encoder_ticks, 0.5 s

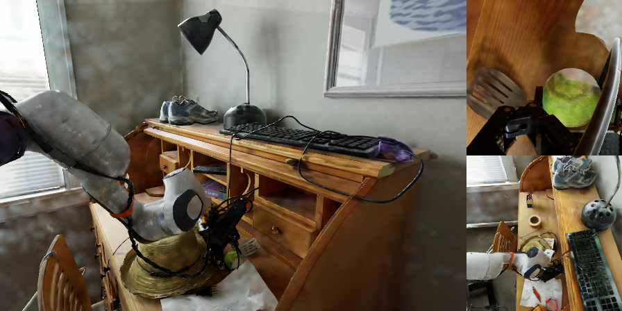R joints -27 55 12 -83 -52 161 -68, 769 -235 34, 39 -27 -88, -92 -7 -39, 59. Camera 246 -654 524, 76 61 -22, 63 -78 0
1739,2669,2182,1105,1460,3879,1270,59

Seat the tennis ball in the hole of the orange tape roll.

1732,2556,2184,983,1456,3888,1292,40
